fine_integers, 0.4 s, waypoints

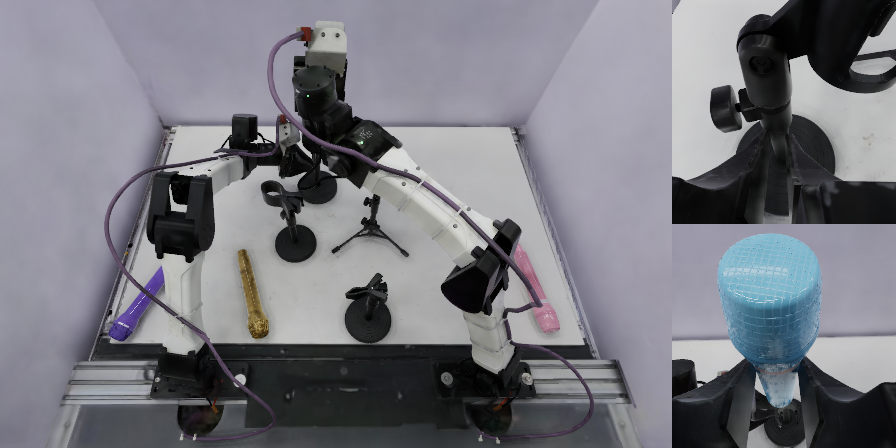R 459 45 418, 100 4 -7, 3 -100 -8, 33. L 525 81 114, 19 -95 -24, -98 -18 -4, 14. Camera -112 11 858, 52 0 -86, 0 -100 0
45861,4469,41778,-22340,518,-20863,3346,52460,8135,11355,15278,-13061,12323,1436

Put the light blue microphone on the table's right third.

45860,4467,41589,-22444,450,-20808,0,52507,8218,11090,15412,-12997,12224,3608
